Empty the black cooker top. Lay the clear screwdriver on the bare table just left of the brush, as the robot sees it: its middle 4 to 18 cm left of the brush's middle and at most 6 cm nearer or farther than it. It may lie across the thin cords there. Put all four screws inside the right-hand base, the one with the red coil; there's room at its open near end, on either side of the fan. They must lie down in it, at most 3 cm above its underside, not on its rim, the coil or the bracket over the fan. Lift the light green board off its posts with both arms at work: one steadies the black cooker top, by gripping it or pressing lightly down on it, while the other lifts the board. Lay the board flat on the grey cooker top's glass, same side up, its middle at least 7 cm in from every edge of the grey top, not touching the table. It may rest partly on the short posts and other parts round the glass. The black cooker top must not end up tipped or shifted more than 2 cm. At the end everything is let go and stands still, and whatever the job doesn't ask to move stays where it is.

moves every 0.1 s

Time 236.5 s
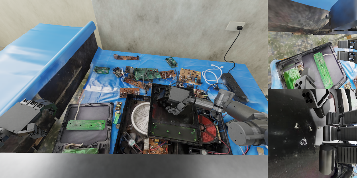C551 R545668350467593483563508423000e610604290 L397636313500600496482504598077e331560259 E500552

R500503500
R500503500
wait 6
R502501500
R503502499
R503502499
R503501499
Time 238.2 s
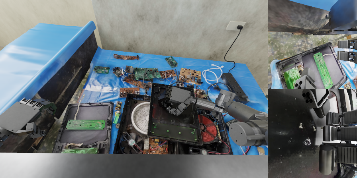C552 R545671346466593483563508423000e609607286 L396638310500600496483504598077e329562255 E500552

R502501500
R503502499
R502501500
R501501500
R501503500
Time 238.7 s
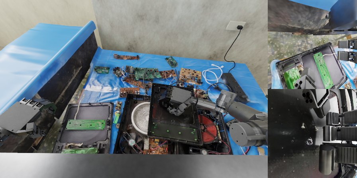C552 R546671346466593483563508423000e609607286 L396638310500600496483504598077e329562255 E500552

R501503500
R501504500
R500503500
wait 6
R500502500
R500503500
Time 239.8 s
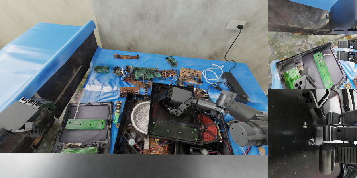C552 R546671346466593483563509423000e610607286 L396637310500600496483504598077e329561254 E500552

R499503501
R499502501
R500502500
R500502500
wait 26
R499501500500500500500
R498500501
hold
R498501501
hold
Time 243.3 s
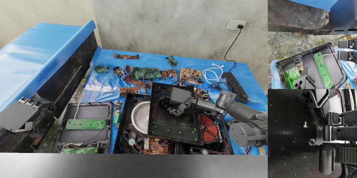C552 R549670347467593483562508422000e612605287 L399635312500600496483504598077e332559256 E500552

R500502500
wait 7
R500502500
R500503500
R500503500
R500503500
R500503501
R501503501
R501503500
R500503501
R500504501
R500504500
R501504500
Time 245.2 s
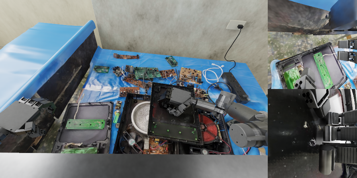C552 R549671348467593484562508422000e612606287 L399635312500600496483504598077e332559257 E500552

R501503501
R501503501
R501503501
R501503501
R501503501
R501503501
R501503501
R501503501
R501501500500500500500
R501500500
R500499500
R500498499
R500497499
R500496500
R500496500
R500495499
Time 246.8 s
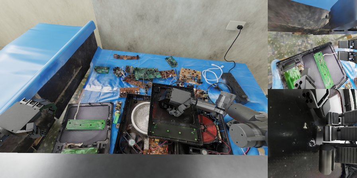C552 R545672346467593483562508422000e609608285 L396638310500600495483505598077e329562255 E500552

R500494499
R500495500e506523474
R500496500e506525474
R500503498 L499503500
L500502500
